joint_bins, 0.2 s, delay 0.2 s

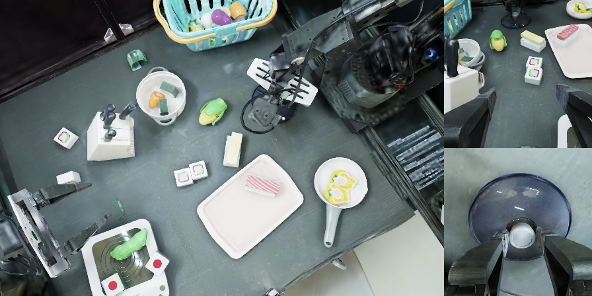R joints -20 -8 55 0 43 -50, 75 -265 31, 0 0 -100, 86 51 0, 26. L joints -1 -38 79 -15 -26 14, 26 176 164, 9 -95 -29, -100 -8 -4, 60. Camera -112 -10 700, 21 -11 -97, -49 -87 0

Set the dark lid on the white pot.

126 118 108 129 158 116 0 128 128 128 128 128 128 255
